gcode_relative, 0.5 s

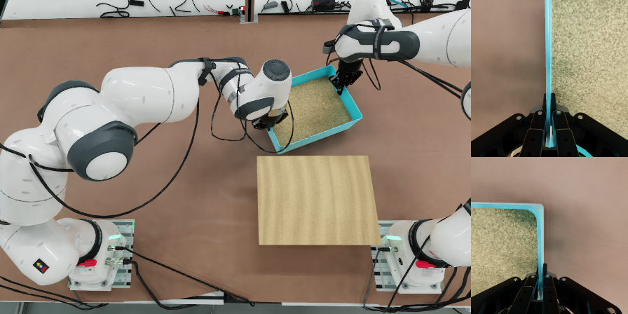R 543 -344 88, -27 -4 -96, 36 -93 -7, 5. L 395 -65 89, 1 -4 -100, 36 -93 4, 5. Camera -36 34 1033, 32 2 -95, 0 -100 -2

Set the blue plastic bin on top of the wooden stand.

T1 G91 G1 X4.3 Y0.0 Z22.1 A0.0 B0.1 C0.2 S0.3
T2 G91 G1 X3.2 Y-0.1 Z23.2 A0.2 B0.1 C0.2 S0.3
